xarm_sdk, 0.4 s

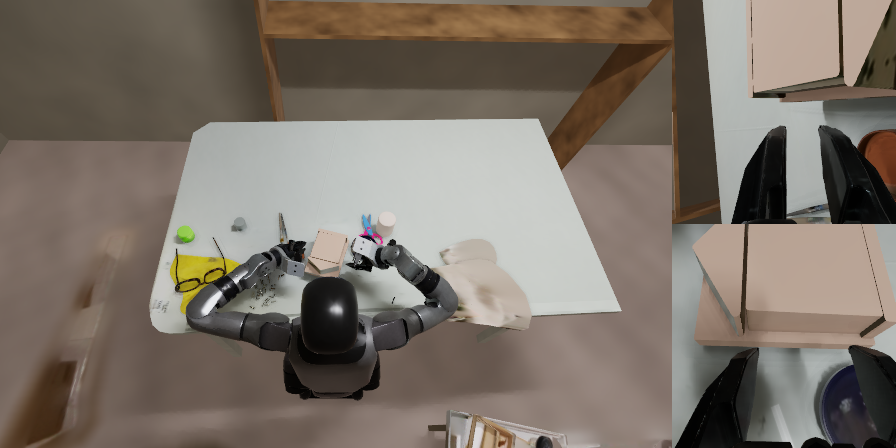R 258 -63 85, 32 69 -65, 94 -29 16, 53. L 290 85 80, 57 -65 -50, -51 19 -84, 17. Camera -199 9 1042, 51 -2 -86, -1 -100 2
right.set_servo_cartesian([258.0, -62.6, 84.9, 166.6, -47.8, 82.6])
right.set_gripper_position(554)
left.set_servo_cartesian([290.1, 84.8, 80.5, -120.7, -13.2, -131.0])
left.set_gripper_position(182)

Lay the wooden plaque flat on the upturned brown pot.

right.set_servo_cartesian([252.2, -75.9, 104.8, 167.8, -48.1, 81.9])
right.set_gripper_position(730)
left.set_servo_cartesian([280.5, 100.3, 98.7, -120.4, -14.3, -131.1])
left.set_gripper_position(357)
